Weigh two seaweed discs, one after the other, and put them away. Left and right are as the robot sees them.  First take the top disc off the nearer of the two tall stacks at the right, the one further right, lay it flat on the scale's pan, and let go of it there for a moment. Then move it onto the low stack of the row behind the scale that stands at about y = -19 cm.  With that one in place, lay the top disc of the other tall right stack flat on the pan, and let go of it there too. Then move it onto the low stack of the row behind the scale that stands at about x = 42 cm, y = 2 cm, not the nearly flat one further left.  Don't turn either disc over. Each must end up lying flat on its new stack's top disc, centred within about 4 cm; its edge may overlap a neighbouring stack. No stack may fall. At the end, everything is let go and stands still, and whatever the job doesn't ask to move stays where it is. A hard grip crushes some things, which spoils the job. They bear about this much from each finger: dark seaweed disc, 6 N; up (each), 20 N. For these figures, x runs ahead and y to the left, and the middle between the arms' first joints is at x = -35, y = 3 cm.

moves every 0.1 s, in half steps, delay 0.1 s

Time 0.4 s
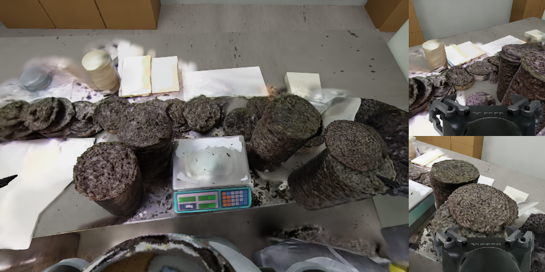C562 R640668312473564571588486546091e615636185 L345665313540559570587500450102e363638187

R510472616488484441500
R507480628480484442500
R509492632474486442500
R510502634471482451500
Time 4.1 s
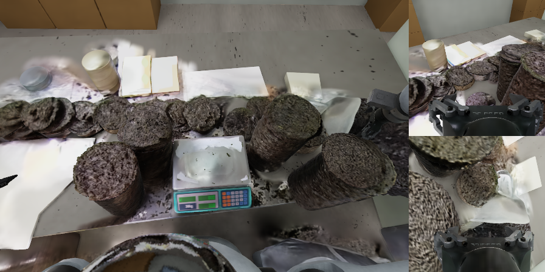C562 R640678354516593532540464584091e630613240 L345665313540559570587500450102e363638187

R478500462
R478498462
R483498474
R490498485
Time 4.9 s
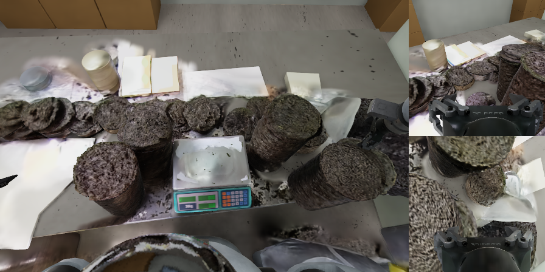C562 R634674343516593533540464584091e631616229 L345665313540559570587500450102e363638187

R476476466527492489500
R465482455537486484500
R451478433547482483500
R442466425554478482500
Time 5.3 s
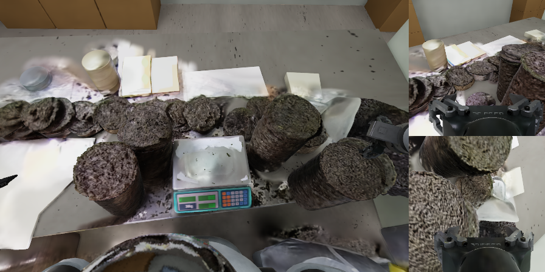C562 R630669336521582553530443576091e626624208 L345665313540559570587500450102e363638187

R439464416555478484500
R437464418555480486500e338602315
R437470416551482491500e311592338
R433474414546482495500
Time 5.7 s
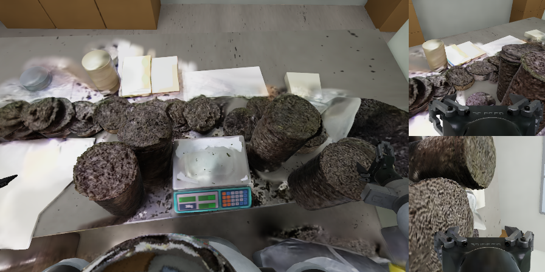C562 R619661320518551584510414550091e601641171 L345665313540559570587500450102e363638187

R430484407532482499500
R426492401522482500500
R426500403514482499500
R428506405508484501500
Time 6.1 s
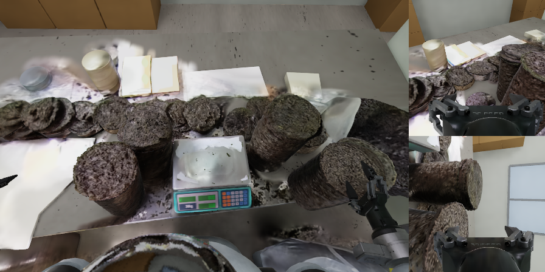C562 R603657302503531595501405531091e562647150 L345665313540559570587500450102e363638187

R448522427512488501500e369470481
R470538447518494500500e416448484
R493562471523498506500
R509580485525500508500
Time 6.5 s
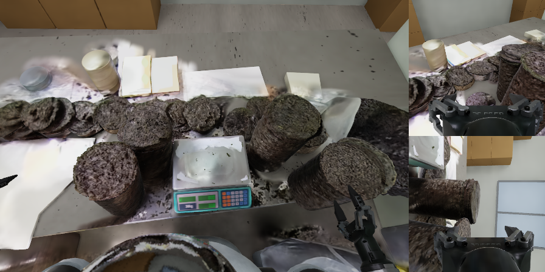C562 R593661289495521598497402521090e539641146 L345665313540559570587500450102e363638187

R518572498527502507500e506546516
R518568502523504506500e510548517
R514548503516502502500
R510530503510502503500
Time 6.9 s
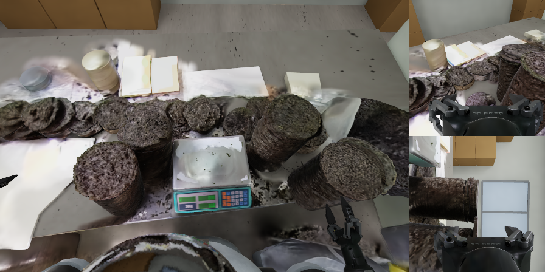C562 R595676288495503600499400503090e539649149 L345665313540559570587500450102e363638187

R506512501e520494496
Re519482490
hold
hold
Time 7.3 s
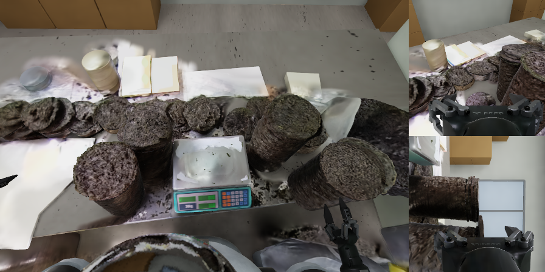C562 R596679288495500600500400500090e541650149 L345665313540559570587500450102e363638187

R502496500
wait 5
R505500508500500500460
R509500513500500500460
R519500528500500500460e568482495
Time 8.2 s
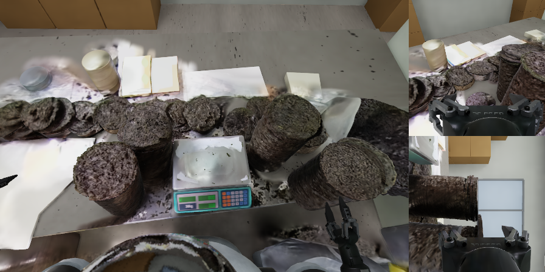C562 R597679289496500600501400500070e543650149 L345665313540559570587500450102e363638187

R528500539500500500476e594478496
R522506542498496500487
R526508542498498500495
R522504534e575482508
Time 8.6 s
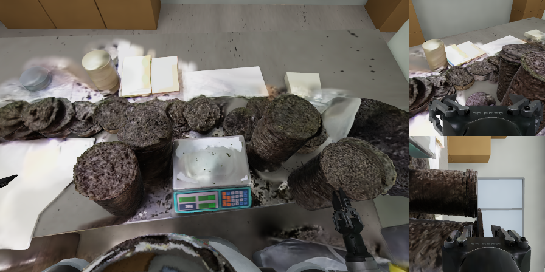C562 R602679296496500600501400500037e557648150 L345665313540559570587500450102e363638187

R512500523e575462502
R499508508
R498506502
hold
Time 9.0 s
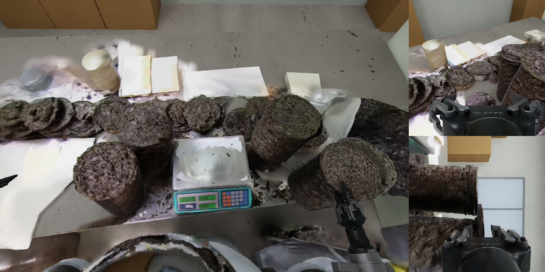C562 R605678300496500600500400500037e567645151 L345665313540559570587500450102e363638187

hold
hold
R500500500502500500473
R500500500504500500473
R500500500504500500482e524484502
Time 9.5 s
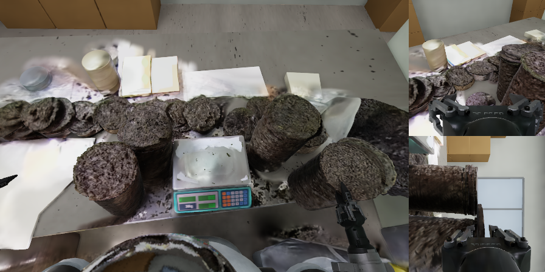C562 R605679300496499600501400499021e567645151 L345665313540559570587500450102e363638187

Re528476501
R496498500
R498490500
R496472496
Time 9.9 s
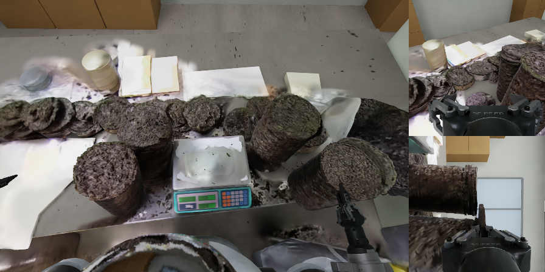C562 R605679300496498600501400498011e570643151 L345665313540559570587500450102e363638187

R493458495e513454491
R494462497e517454492
R494472499
R498482500
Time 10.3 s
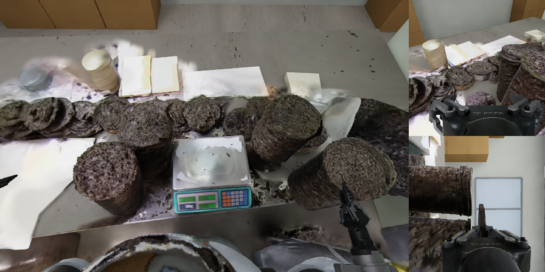C562 R604673299496498600501400498011e570637149 L345665313540559570587500450102e363638187

R498490500
R498496500
R500496500
R500496502
R500496502
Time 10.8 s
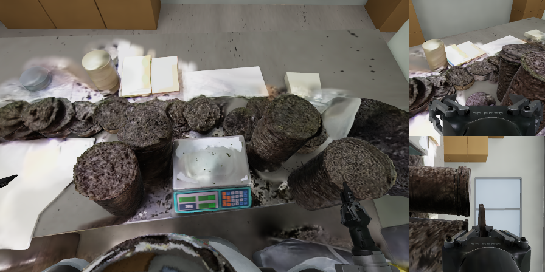C562 R604672299496498600501400498011e570636149 L345665313540559570587500450102e363638187

hold
hold
hold
hold
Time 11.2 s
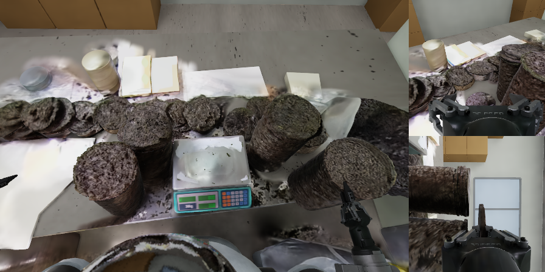C562 R604671299496498600500400498011e571636149 L345665313540559570587500450102e363638187

hold
R486500501500496500500
R470500503500494500500
R435498511500486500500
R407498514502480500500
R383496518502476498500
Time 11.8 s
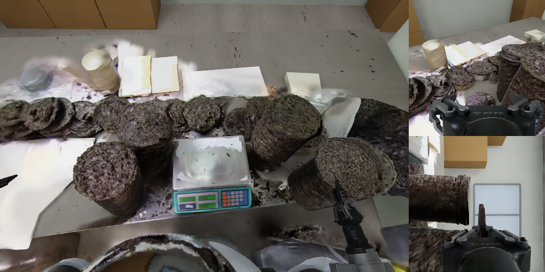C562 R598671300491498600500400498011e571635149 L345665313540559570587500450102e363638187

R369496521500474498500e527490507
R364494522500472500500e535492512
R361496516500470500500
R365496514500472500500
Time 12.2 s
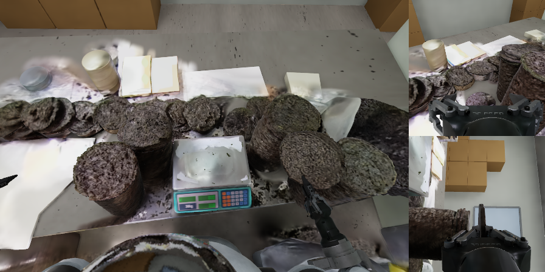C562 R569671304471498596500400497011e576635151 L345665313540559570587500450102e363638187

R364494510502474500500
R362494506502474498500
R364494504502474500500
R365498502502474500500
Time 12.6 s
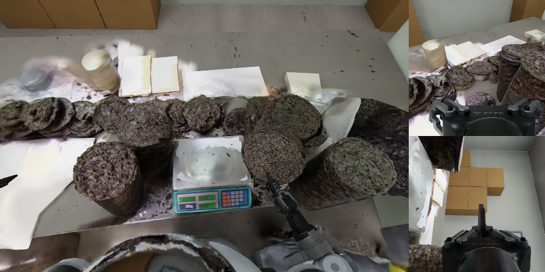C562 R541671306453498588499400497011e581640155 L345665313540559570587500450102e363638187

R369506501502476500500
R386528504502480500500
R402550506500482500500e523574552
R427588509498486500500e513576553
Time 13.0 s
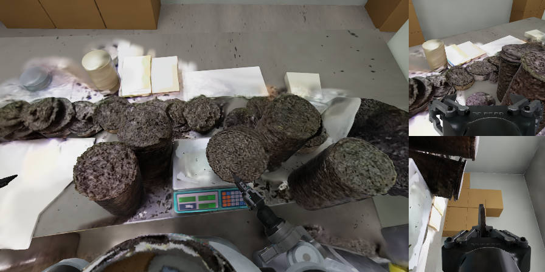C562 R516675306440498580499400496011e586651162 L345665313540559570587500450102e363638187

R441610510500490500500
R459626512
R471628511498496500500
R485628510e488556541
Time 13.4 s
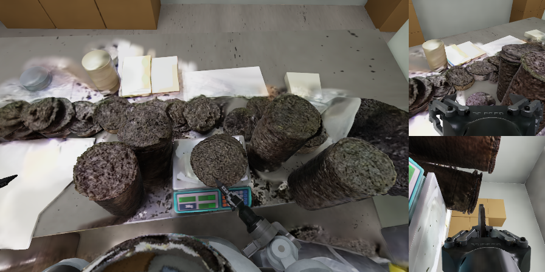C562 R505696308435497576499400495011e585666171 L345665313540559570587500450102e363638187

R495624509
R498606504
R500588504
R500560504
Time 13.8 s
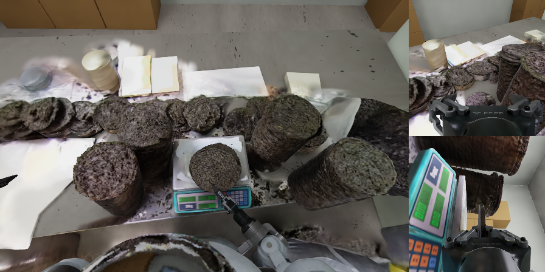C562 R503716309434497575499400496011e583674178 L345665313540559570587500450102e363638187

R500540502
R500520502
R498514502
R498506502
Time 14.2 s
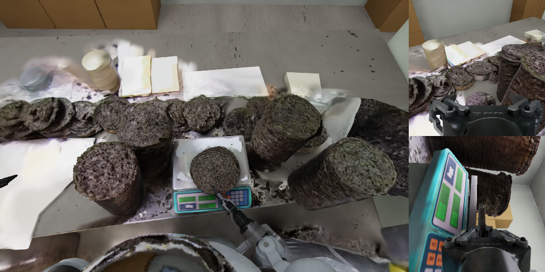C562 R503725309434498575499400496011e581678180 L345665313540559570587500450102e363638187

hold
hold
hold
R500502500498500500520
R500504500494500503520
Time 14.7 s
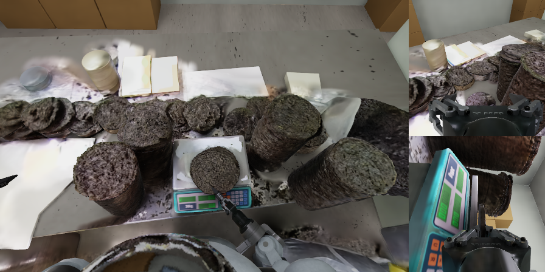C562 R503725309434498575499400496013e581678180 L345665313540559570587500450102e363638187

R502504502494500503514
R506502501496502502500
R510500503
R510500503
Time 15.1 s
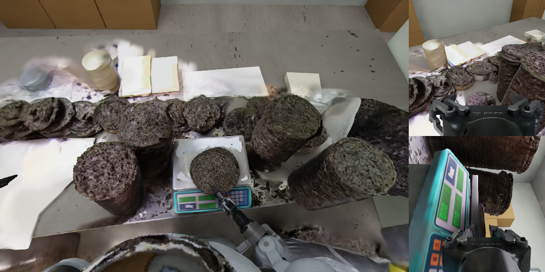C562 R504726309434499575501400499030e581678180 L345665313540559570587500450102e363638187

R506500501
hold
hold
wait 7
R500500500500502502480
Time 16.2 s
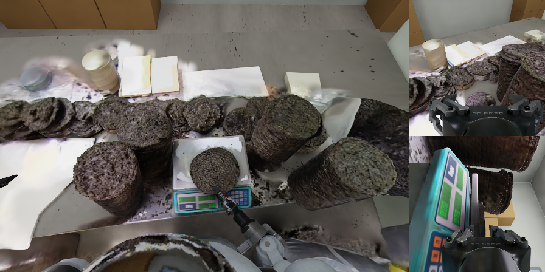C562 R505726310435499576501400500030e581678180 L345665313540559570587500450102e363638187

R500498500502502502480
R500498500502500502486
R500500500502500502500
R500496502
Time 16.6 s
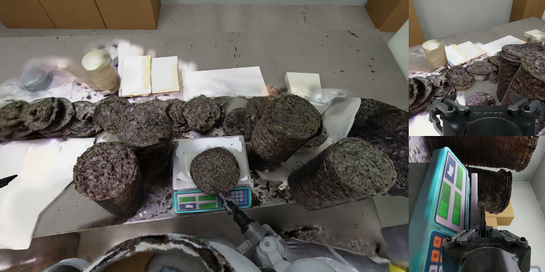C562 R505726310435498576501400499011e580678180 L345665313540559570587500450102e363638187

R498494502
R499478512
R500464522500502502500
R503452550494508505500
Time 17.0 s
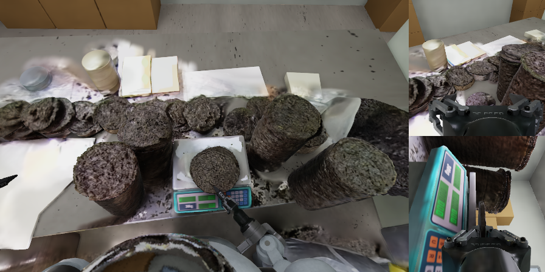C562 R505725310435498576502400499011e580678180 L345665313540559570587500450102e363638187

R503448572491512507500
R504438602487520511500
R506444620483526512500
R507442628484528516500
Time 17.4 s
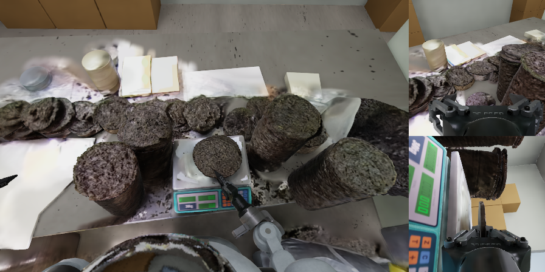C562 R506718324442504581506401509011e576682182 L345665313540559570587500450102e363638187

R507444632484530518500
R511448632484530518500e455558587
R511450630482530520500e470552604
R518470621482530518500
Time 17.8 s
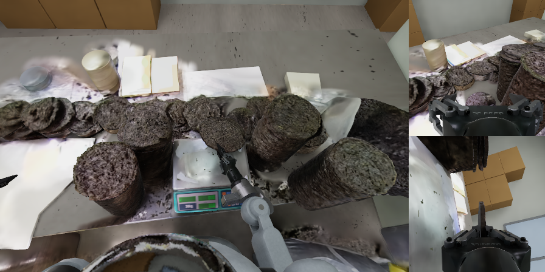C562 R510709354463514592522405523011e562695197 L345665313540559570587500450102e363638187

R524482616482530520500
R538506613478532522500e467528608
R550512612480536524500e483518614
R547522608480534522500
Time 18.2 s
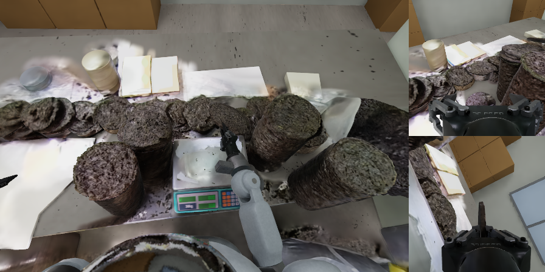C562 R517708377483524595543415530011e553702219 L345665313540559570587500450102e363638187

R545524606480534524500
R549522606482536524500e463496614
R551526603483536526500e474488617
R545530586488530519500
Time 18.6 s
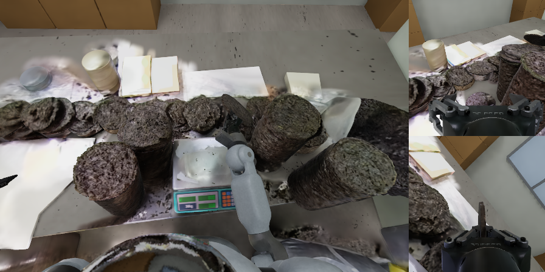C562 R528713398501537593565429527011e545703240 L345665313540559570587500450102e363638187

R539534566491524515500
R530546535493516509500e506490542
R526544517496508502500
R515540505
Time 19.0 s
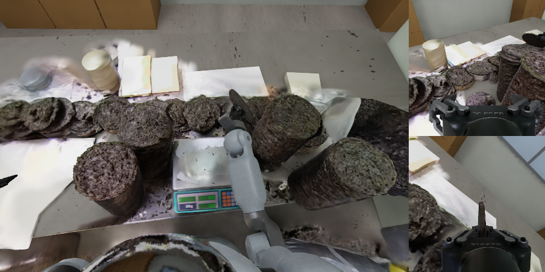C562 R535720409511543590575437521011e543700253 L345665313540559570587500450102e363638187

R508530501
R506518501e524498504
R504514500e531498505
R504504502
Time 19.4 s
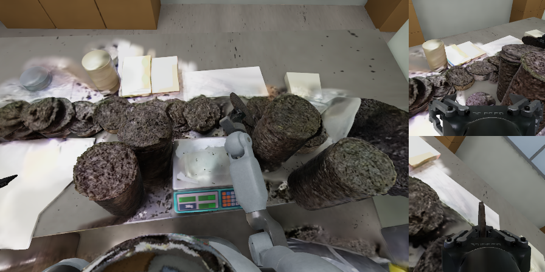C562 R536726410511544589576438521011e545700253 L345665313540559570587500450102e363638187

hold
hold
hold
hold
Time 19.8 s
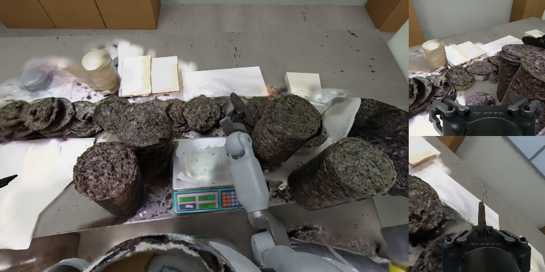C562 R536726410511543589575437521011e547700254 L345665313540559570587500450102e363638187

hold
hold
R501504508500500500540
R502508516500500500540
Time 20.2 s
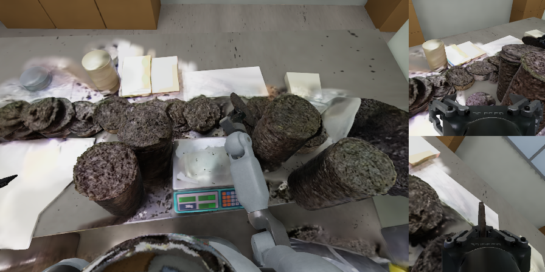C562 R537726410512543589575437521016e548700255 L345665313540559570587500450102e363638187

R487530509480492498540
R474550501459484494540e541474562
R478544504461482492538e512474563
R484544504465482492525
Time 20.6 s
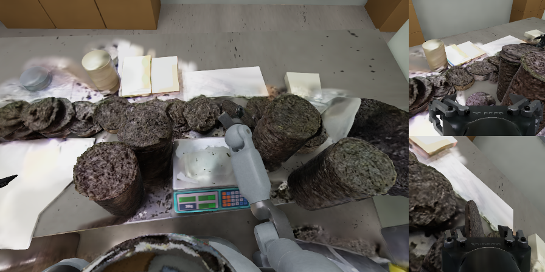C562 R533734411506559580571441538072e550697262 L345665313540559570587500450102e363638187

R486554497467488495510
R488550501474490497500
R492552501478492496500
R500552500479494496500
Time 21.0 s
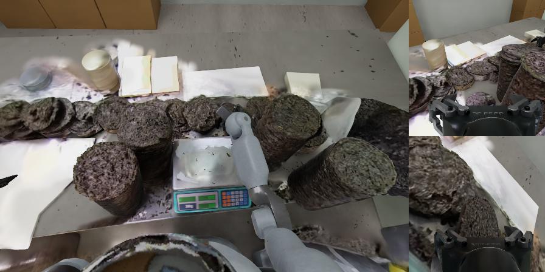C562 R530743411502574568565448555090e548693272 L345665313540559570587500450102e363638187

R502552502482496498500
R504550504486496497500
R502550502488498499500
R504552502490500501500
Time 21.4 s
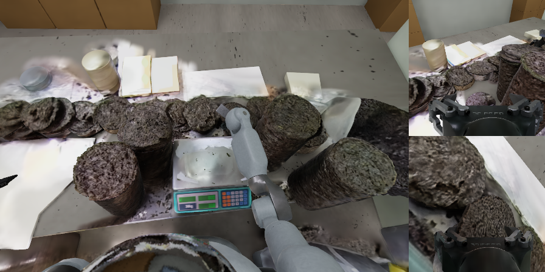C562 R531754411502582557562454564090e548688280 L345665313540559570587500450102e363638187

R504528500
R504508496
R497484490498496498500
R496472482495492494500e530500497
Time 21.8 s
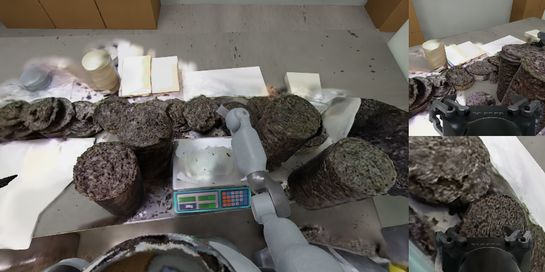C562 R531759411501584554561457566090e548686282 L345665313540559570587500450102e363638187

R496458482495484490500e540496502
R494450481493480489500
R503406492495478486500
R512368501494478484500
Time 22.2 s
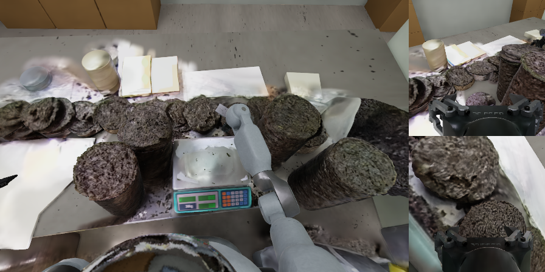C562 R530753406501587550553457573090e553685282 L345665313540559570587500450102e363638187

R528350517498480484500
R530358521499480488500
R557370526499484488500
R572374535499486490500
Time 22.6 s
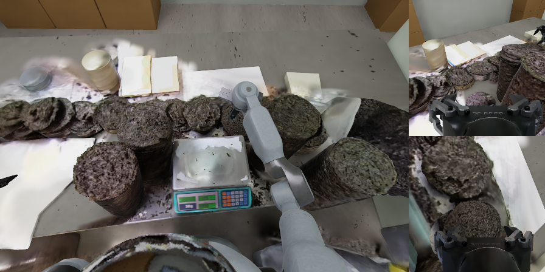C562 R535724407502589545535457583090e564675291 L345665313540559570587500450102e363638187

R585380542499488492500
R591386543499490492500
R595390543497492492500
R595388543497492494500
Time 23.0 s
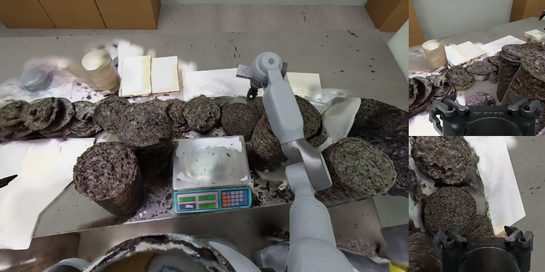C562 R552700416504589545524456587090e572660300 L345665313540559570587500450102e363638187

R594394535497492494500
R593404525497492494500e536408522
R588430495498490496500e552436501
R596450472497490494500
